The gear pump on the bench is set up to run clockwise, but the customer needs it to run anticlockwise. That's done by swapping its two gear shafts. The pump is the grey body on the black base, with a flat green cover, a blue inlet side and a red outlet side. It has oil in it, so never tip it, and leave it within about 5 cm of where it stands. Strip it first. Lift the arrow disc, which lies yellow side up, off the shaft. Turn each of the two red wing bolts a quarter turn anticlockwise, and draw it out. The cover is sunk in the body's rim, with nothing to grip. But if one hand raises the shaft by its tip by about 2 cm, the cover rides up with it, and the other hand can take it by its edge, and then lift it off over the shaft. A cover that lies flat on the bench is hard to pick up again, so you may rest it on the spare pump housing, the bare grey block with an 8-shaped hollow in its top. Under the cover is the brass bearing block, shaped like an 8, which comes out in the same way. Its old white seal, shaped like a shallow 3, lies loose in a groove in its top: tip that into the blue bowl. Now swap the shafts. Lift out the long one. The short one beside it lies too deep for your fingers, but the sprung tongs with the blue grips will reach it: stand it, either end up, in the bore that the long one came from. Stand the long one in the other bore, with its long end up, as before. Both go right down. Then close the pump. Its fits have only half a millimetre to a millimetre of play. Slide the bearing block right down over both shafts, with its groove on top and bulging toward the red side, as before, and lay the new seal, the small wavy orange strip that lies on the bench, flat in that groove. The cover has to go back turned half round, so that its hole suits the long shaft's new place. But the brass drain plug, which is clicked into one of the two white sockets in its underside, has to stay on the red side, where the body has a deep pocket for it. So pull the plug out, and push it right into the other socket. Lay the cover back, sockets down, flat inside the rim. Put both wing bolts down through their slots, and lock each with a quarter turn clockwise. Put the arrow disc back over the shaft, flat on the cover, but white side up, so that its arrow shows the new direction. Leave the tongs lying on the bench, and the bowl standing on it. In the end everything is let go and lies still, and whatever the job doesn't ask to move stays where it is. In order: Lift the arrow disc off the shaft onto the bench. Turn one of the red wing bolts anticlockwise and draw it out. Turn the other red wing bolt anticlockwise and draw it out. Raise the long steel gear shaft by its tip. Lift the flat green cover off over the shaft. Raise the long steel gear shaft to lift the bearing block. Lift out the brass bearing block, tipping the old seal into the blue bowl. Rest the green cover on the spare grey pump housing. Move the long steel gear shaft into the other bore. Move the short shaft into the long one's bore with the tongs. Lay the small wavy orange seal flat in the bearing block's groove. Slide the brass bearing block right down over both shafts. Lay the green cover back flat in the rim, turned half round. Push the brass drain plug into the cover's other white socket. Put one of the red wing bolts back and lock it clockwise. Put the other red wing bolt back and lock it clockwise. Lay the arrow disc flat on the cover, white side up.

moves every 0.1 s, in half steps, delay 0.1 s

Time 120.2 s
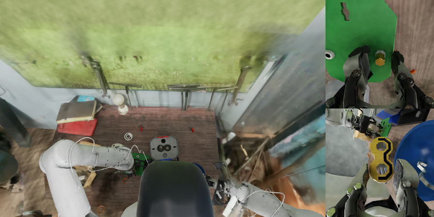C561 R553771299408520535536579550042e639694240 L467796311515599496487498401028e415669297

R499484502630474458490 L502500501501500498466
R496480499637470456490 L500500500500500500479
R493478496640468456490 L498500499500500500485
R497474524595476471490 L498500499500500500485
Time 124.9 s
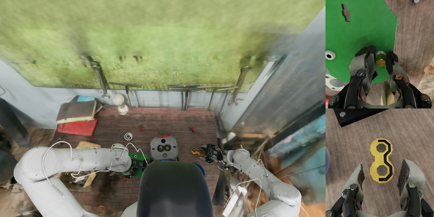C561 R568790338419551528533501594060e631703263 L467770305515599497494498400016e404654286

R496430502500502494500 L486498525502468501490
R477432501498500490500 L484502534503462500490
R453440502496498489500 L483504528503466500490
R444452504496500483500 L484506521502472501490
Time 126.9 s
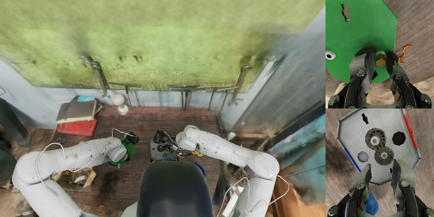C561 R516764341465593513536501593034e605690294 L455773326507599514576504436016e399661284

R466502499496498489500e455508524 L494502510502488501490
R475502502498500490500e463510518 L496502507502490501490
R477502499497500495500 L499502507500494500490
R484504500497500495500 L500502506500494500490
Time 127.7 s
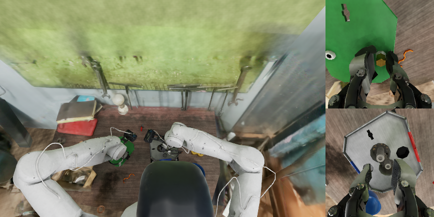C561 R507764341474596509536501593034e593690300 L453773328505599515583504444016e399662285

R492502501
hold
hold
hold
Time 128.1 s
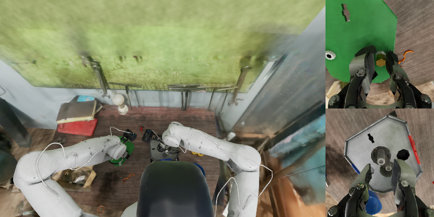C561 R506764341475596509536500593034e591690301 L453773329505599515583504445016e399663285

hold
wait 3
R500528497 L499514502502498501490
R500554497 L499526502
R502552494 L500528497
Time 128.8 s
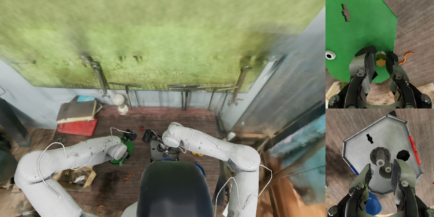C561 R506769341475596510536500593034e591692301 L453776329505599516584505446016e399663286

R501532496 L498524499
R498514499500498500466 L498514499
R498506499500498500466 L497506497
R498502499500500500480
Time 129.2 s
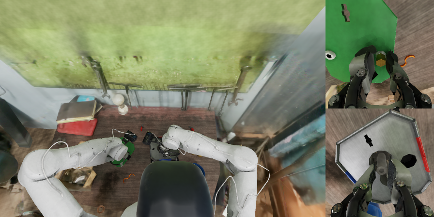C561 R506773340475597509536500593018e590694301 L454778329505599516584505446016e400665287

R498502499500500500483
R500502500500500500483
R500502500500500500483
L498498499500500500514
L498496499500500500512
R499498502 L498498499500500500510
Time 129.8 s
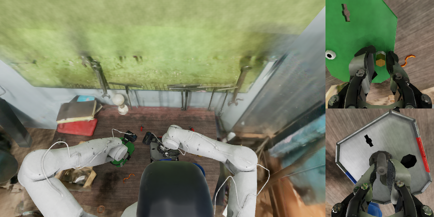C561 R506773340476597509536500593018e590694301 L453778329504599516584505446025e400665287

R499496502
R499480502 L500474500
R499462502 L500450500
R497450503 L514452491497490497500
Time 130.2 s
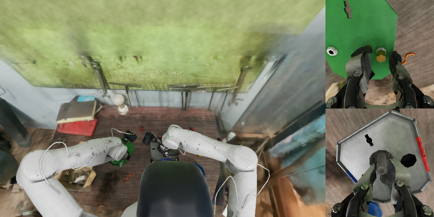C561 R506770340476597508536501593018e590693301 L453774328504599515584505446027e399664286

R499450504 L527464478494480495500
R499450504 L536480468491474495535
R499450504 L542488465490470494535
R499438504 L536496468490476494523
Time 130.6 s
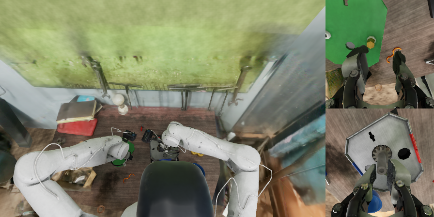C561 R506762340476597508536501593018e591689301 L459769323505599510593499464056e399662285

R500424503 L528498477493484496506
R499430504 L519500485496490499500
R526460512 L519500485497492497500
R558484516 L519500485495490496500
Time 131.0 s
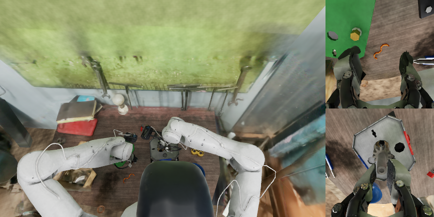C561 R509751341476597508535501594018e594684300 L463769318506600506597496475061e399665286

R575492521e551480478 L517498483494488498500
R549492514e533476484 L512498489497492497500
R548490515 L518500486495490496500
R559490515 L521502479493484496500
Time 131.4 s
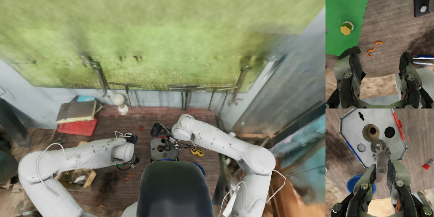C561 R521750344476597508535501594018e602682296 L466769315507600503599494484061e399666286

R575492521 L525502477493482496500
R549492514 L520502483495488496500e511494509
R549492514 L520502483495488496500e513490509
R561490516 L520502480496484499500
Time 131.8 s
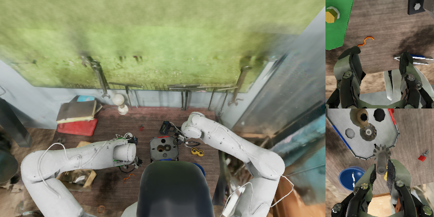C561 R530750346475597508535501594018e608681293 L470769312509600500599491495061e400668287

R574490522e537484474 L524504476493482499500
R549492517e521482482 L520502480494490498500
R549490517 L521502482494488495500e512494508
R561490516 L527504476493482496500e513494509
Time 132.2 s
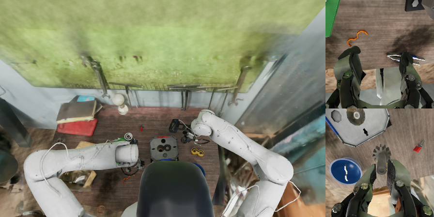C561 R544749349476597508535501594018e614680288 L475770307511599496599489509061e401670289

R577492522 L524506476494482498500
R552492516 L519504482494488498500
R520494507 L525506474491480495500e511502509
R500494503 L538508466490470494500e515504513
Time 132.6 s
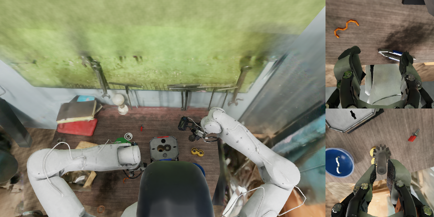C561 R552749352476597508536501593018e617679286 L479771303514599493597488523061e402672290

R500494503 L540510461488470495500
R500494503e498482499 L543510458487468494500
R500494503e497480500 L545512457487468494500e527496518
R500492503 L545512457488468495500e533488521
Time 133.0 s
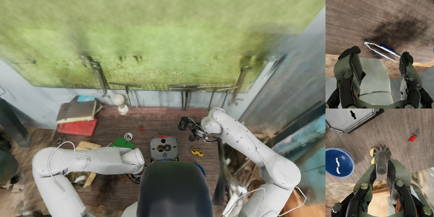C561 R552749352476597509536500593018e617678286 L488773295521597488587487548061e405673292

R497496500 L536512462490470496500
L537514461488470495500
L537516458488470495500
L538516459488470495500
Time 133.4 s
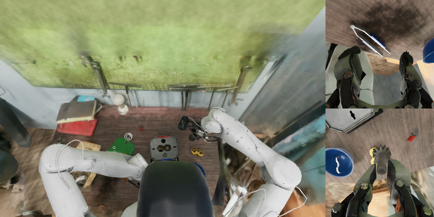C561 R552748352476597509536500593018e617677285 L496775288527595487573489568061e410675295

L533514465488476495500
L528512471491482495500
Re497486500 L525510474493482496500
Re497486500 L524510473493482496500
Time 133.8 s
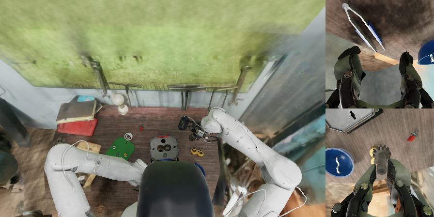C561 R552748352475597509536501593018e616677285 L502778281532593485558492581061e412681297

L529514470491478495500
L532518467490476496500
L528516468490480496500
L517508480494490498500
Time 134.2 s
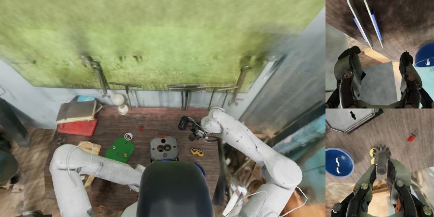C561 R552748352476597509536500593018e616676285 L507781277537592485546496589061e414685298

L513508485497492497500
L518508486497490497500
L516508482494490498500
L513504488496492499500
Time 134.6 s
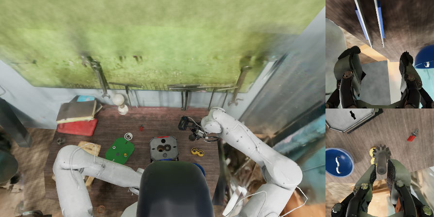C561 R552748352476597509536500593018e616675285 L510783274539591485540498592061e415689298

L511504491497492497500
L512504492497492497500
L511506491497494497500
L511506491498494499500
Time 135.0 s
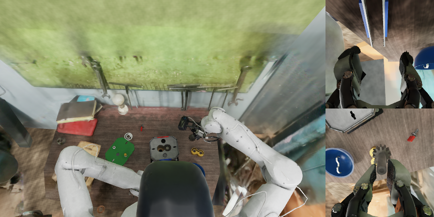C561 R552748352476597509536500593018e616675285 L512784272540590485535499594061e415691298

L508504494
Re497490500 L505500497
Re497490500
hold
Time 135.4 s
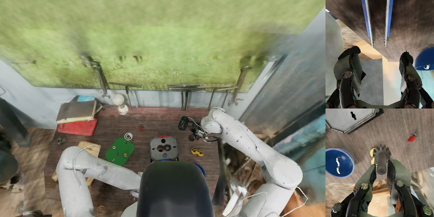C561 R552748352476597509536500593018e616675285 L512784272541590486534500594061e416693298

hold
hold
hold
hold
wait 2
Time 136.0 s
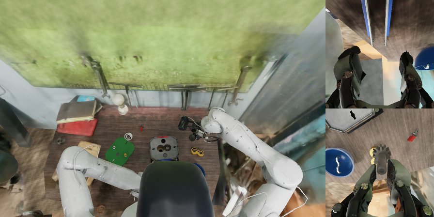C561 R552748352476597509536500593018e616674285 L513784272541590486534499594061e416693298

L498524499
L497546497
L492558493
L492554493
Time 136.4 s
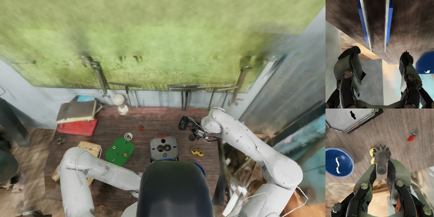C561 R552748352476597509536500593018e616674285 L513791272541590486534499594061e418696298

L495536493
L497522495
L498518499
L498514499
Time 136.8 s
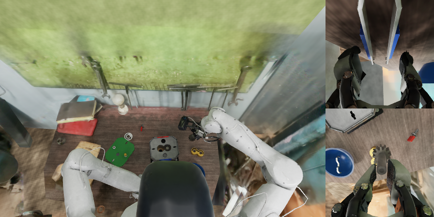C561 R552748352476597509536500593018e616674285 L512797271541590486533499594061e419700298

L497506497
L498502496498500499474
L498500499498500499474
L497502500499500502483
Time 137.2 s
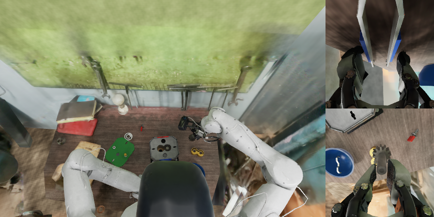C561 R552748352476597509536500593018e616674285 L512798271542590486533500594039e419700297

hold
hold
hold
L497502500500502500507
hold
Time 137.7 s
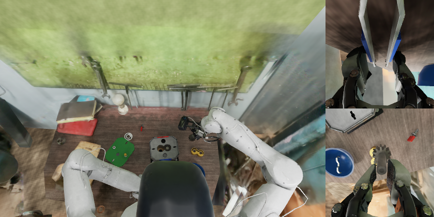C561 R552748352476597509536500593018e616674285 L512798271541590485534500594039e419700297

hold
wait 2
L497486500
L497472500
L502460501
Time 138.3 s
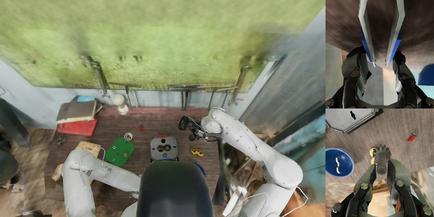C561 R552748352476597509536500593018e616674285 L512796271541590485534500594039e418699298

L503458503
L502474501
L503488500
L501496498
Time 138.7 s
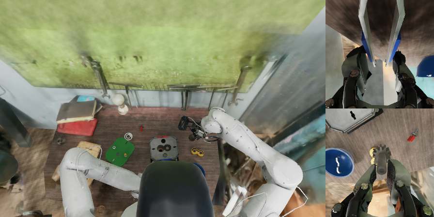C561 R552748352476597509536500593018e616674285 L512791271541590485534500594039e417695298

L503496500
L502496501
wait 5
L502482515510508504500
L503462532523518507500
L507452541529524507500
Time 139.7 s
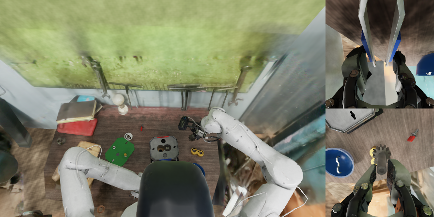C561 R552748352476597509536500593018e616674285 L512787274538592490539494592039e418692299

L505452539529526507500
L505462534524520506500
L506472527517516505500
L503478521514514505500
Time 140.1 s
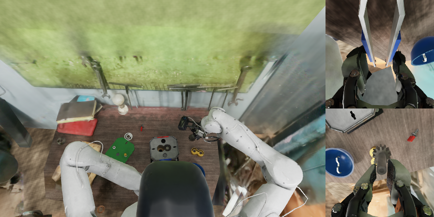C561 R552748352476597509536500593018e616674285 L512779281533594500553482583039e422684302

L503478524517514505500
L503474530522518506500
L505470537526522507500
L505470539526524507500
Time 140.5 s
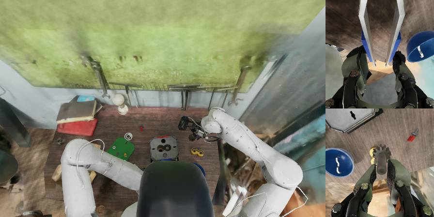C561 R552748352476597509536500593018e616674285 L512774287529595510564472572039e426678303

L504474538526522507500
L504476538526522507500
L504476535527522508500
L503478540527522508500
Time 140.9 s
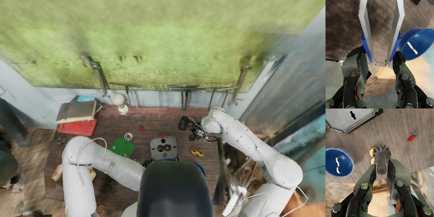C561 R552748352476597509536500593018e616674285 L513769295528593524576464554039e429671303

L503480540527524508500e511478499
L501482541527524508500e511482499
L501482538527522508500
L501482538527522508500
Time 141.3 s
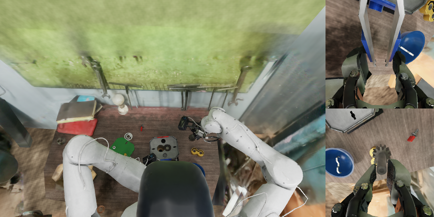C561 R552748352476597509536500593018e616674285 L514765304528588537585459532039e432666303

L501484538527524508500
L501486538526524510500
L500486537526522510500
L503486540527522508500
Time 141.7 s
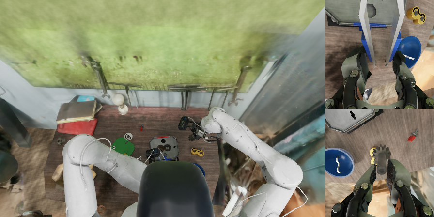C561 R552748352476597509536500593018e616674285 L515761313532580551592460505039e435661302

L500488540527522508500
L500490540526522510500
L500492540526522510500
L500494540527520508500
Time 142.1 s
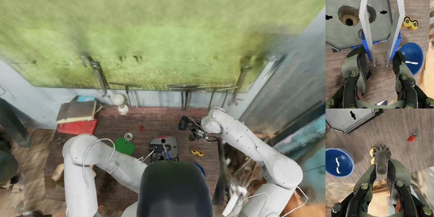C561 R552748352476597509536500593018e616674285 L515758320537571560593467482039e438658302

L498496538525520508500
L500496540526520510500
L500496543527520508500e510500501
L499502534523518507500e506504502
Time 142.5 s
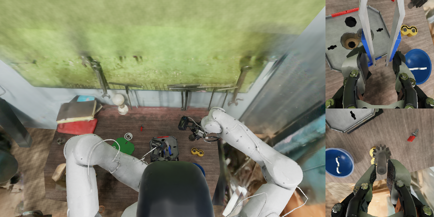C561 R552748352476597509536500593018e616674285 L516757328544561566590477462039e440656301

L496508529516512506500
L497508524513512506500
L500504524514512505500
L500504530519514506500
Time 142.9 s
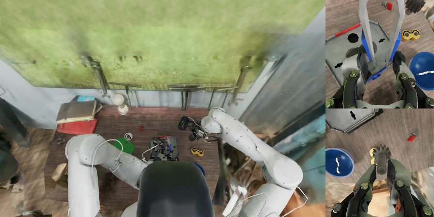C561 R552748352476597509536500593018e616674285 L516757333547556568587484453039e442656302

L500508530520516507500
L499510526517514505500
L498508514509508502500
L498508511507504504500
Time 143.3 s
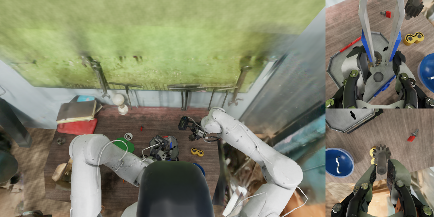C561 R552748352476597509536500593018e616674285 L516758337552550569582492444039e445657302

L502504513509506502500
L501506514509508502500
L500506516509508502500
L499506513509508502500
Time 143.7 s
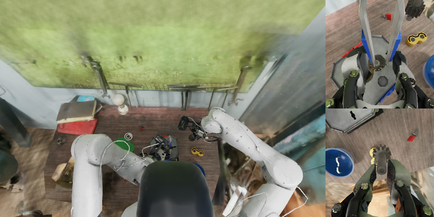C561 R552748352476597509536500593018e616674285 L517759340555546570579498439039e447658302

L499506513509506502500
L501506508506504502500
L500504503
Le493506502
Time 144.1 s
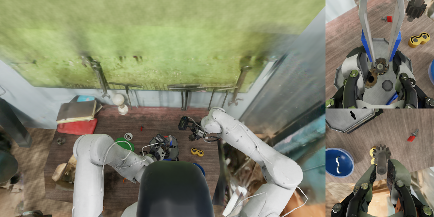C561 R552748352476597509536500593018e616674285 L517759341557544570577501437039e447658303

Le492506503
hold
hold
hold
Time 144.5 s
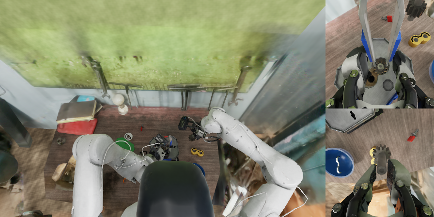C561 R552748352476597509536500593018e616674285 L517760341557544570577501437039e447660303

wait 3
L502518501
L500536500
L497546497
L497546497
L498536499
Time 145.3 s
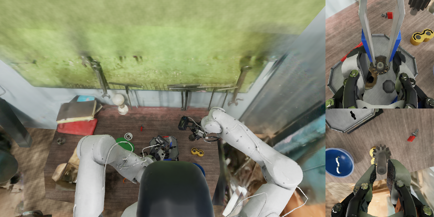C561 R552748352476597509536500593018e616674285 L517767342557544570577501437039e448665304

L498528499
L497514500
L498506499e492508501
L498502499500502500490
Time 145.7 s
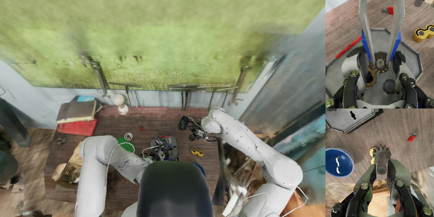C561 R552748352476597509536500593018e616674285 L517770341557544569577501436039e449669305

L497500500
L499500502500500500484
L499500502500500500486
L499500502500500500487
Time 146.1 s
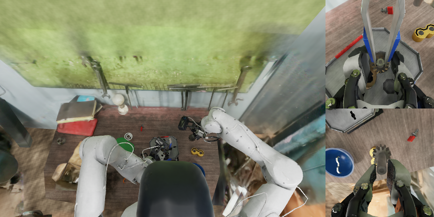C561 R552748352476597509536500593018e616674285 L517770341557544569577501436034e448669305

L500500500500500500487
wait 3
L500496503
L500494503
L500482503
L502470501
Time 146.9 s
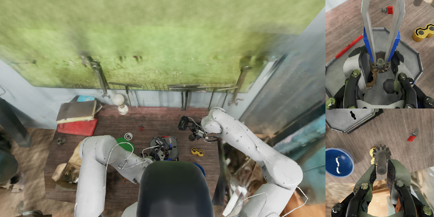C561 R552748352476597509536500593018e616674285 L517769341557545569577501436034e448668305

L502464501
L502462501
L502462501
L502462501
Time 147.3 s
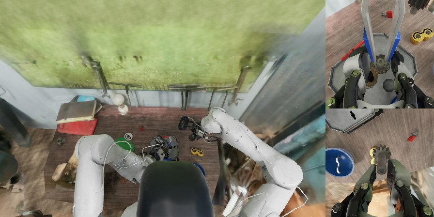C561 R552748352476597509536500593018e616674285 L517763341557545569577501436034e446663304

L502464501
L502464501e480476493
L502460501e477474490
L503454503
